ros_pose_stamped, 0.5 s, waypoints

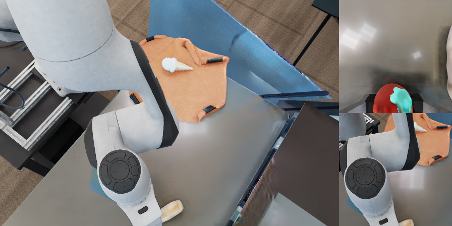R 375 -189 21, 0 0 -100, 90 -43 -1, 35. Camera 502 -226 795, -22 31 -92, 81 58 0
pose: {position: {x: 0.3750, y: -0.1887, z: 0.0207}, orientation: {x: -0.844, y: -0.536, z: 0.001, w: 0.002}}
gripper: {position: 0.0347}

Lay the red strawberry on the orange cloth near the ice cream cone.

pose: {position: {x: 0.3671, y: -0.1222, z: 0.0763}, orientation: {x: -0.855, y: -0.518, z: 0.001, w: 0.004}}
gripper: {position: 0.0000}
